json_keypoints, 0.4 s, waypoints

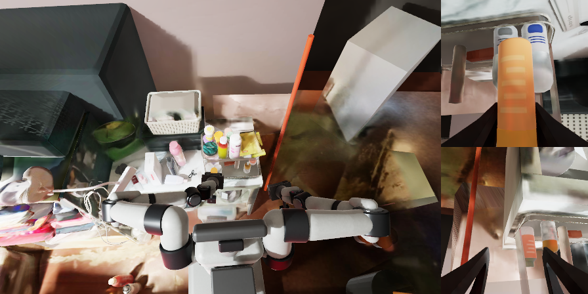R 296 -258 113, 61 11 -79, -17 99 1, 52. L 373 29 134, 73 -10 -67, 15 99 1, 32. Camera -126 28 1225, 51 -3 -86, -8 -100 -1
{"right": {"points": [223.2, -271.2, 207.2, 302.0, -293.5, 112.4, 289.7, -222.7, 112.8]}, "left": {"points": [284.3, 41.2, 214.3, 376.5, 54.5, 134.2, 368.5, 2.8, 133.5]}}

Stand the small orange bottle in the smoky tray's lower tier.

{"right": {"points": [223.3, -271.0, 207.2, 302.1, -293.1, 112.4, 289.8, -222.6, 112.8]}, "left": {"points": [284.2, -2.7, 211.9, 374.2, 14.7, 131.2, 371.3, -30.7, 131.0]}}
